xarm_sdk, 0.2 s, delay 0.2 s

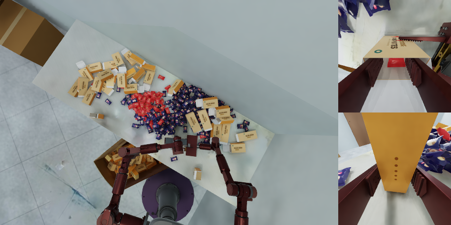R 499 90 44, -21 93 -30, 98 21 -1, 40. L 499 114 97, -17 -4 -98, 22 -98 0, 36. Camera 585 188 1441, 10 3 -99, 29 -96 0
right.set_servo_cartesian([499.2, 90.1, 44.2, -177.9, -72.5, 100.4])
right.set_gripper_position(374)
left.set_servo_cartesian([498.7, 114.4, 96.8, 179.9, 10.1, 12.7])
left.set_gripper_position(331)

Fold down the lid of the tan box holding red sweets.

right.set_servo_cartesian([499.2, 90.0, 44.1, -177.7, -72.5, 100.1])
right.set_gripper_position(353)
left.set_servo_cartesian([500.3, 116.8, 120.1, 179.7, 10.0, 12.8])
left.set_gripper_position(320)
